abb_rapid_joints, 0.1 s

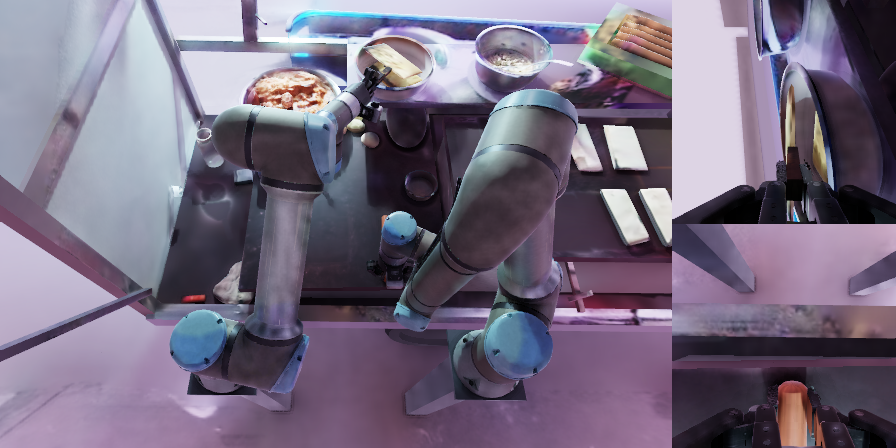R joints -27 -113 -152 -5 89 64, 260 -102 200, 2 0 -100, 0 100 0, 24. L joints -101 -139 -93 41 70 279, 770 -69 484, 84 -51 -19, -12 16 -98, 13. Camera -175 30 1289, 49 2 -87, 2 -100 -1
T_ROB_R: MoveAbsJ [-26.7,-113.0,-152.0,-5.2,88.7,64.1], vmax, fine, tool0;
T_ROB_R: g_MoveTo 23.8;
T_ROB_L: MoveAbsJ [-100.9,-139.4,-93.3,41.1,69.7,279.0], vmax, fine, tool0;
T_ROB_L: g_MoveTo 12.9;

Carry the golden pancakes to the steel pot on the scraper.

T_ROB_R: MoveAbsJ [-26.6,-113.4,-152.0,-4.9,88.7,64.1], vmax, fine, tool0;
T_ROB_R: g_MoveTo 5.2;
T_ROB_L: MoveAbsJ [-101.5,-136.3,-93.6,32.5,71.3,282.8], vmax, fine, tool0;
T_ROB_L: g_MoveTo 0.1;
